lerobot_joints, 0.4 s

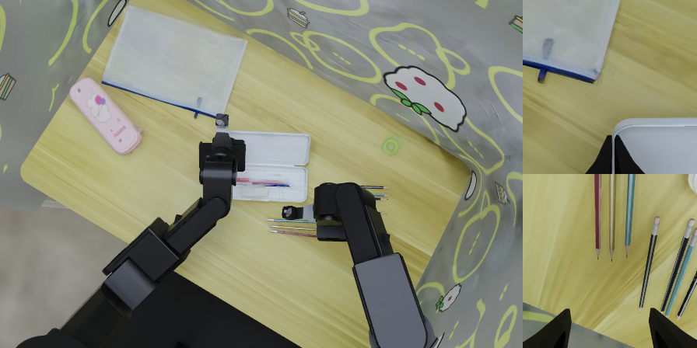R joints -83 8 112 -53 -67 71 68, 491 -98 107, -6 -30 -95, 87 46 -20, 58. L joints 25 -3 -16 83 -6 44 -78, 521 218 69, 50 28 -82, 49 -87 0, 2. Camera 395 41 1278, 9 5 -99, 53 -85 0
{"right_j1.pos": -82.9, "right_j2.pos": 8.3, "right_j3.pos": 111.6, "right_j4.pos": -53.0, "right_j5.pos": -67.2, "right_j6.pos": 71.2, "right_j7.pos": 67.7, "right_grip.pos": 58, "left_j1.pos": 24.6, "left_j2.pos": -3.0, "left_j3.pos": -16.3, "left_j4.pos": 83.3, "left_j5.pos": -6.2, "left_j6.pos": 43.6, "left_j7.pos": -77.7, "left_grip.pos": 2}

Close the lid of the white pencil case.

{"right_j1.pos": -82.9, "right_j2.pos": 8.3, "right_j3.pos": 111.6, "right_j4.pos": -53.0, "right_j5.pos": -67.2, "right_j6.pos": 71.2, "right_j7.pos": 67.7, "right_grip.pos": 60, "left_j1.pos": 20.2, "left_j2.pos": -1.9, "left_j3.pos": -17.6, "left_j4.pos": 87.2, "left_j5.pos": -8.4, "left_j6.pos": 45.3, "left_j7.pos": -68.8, "left_grip.pos": 0}
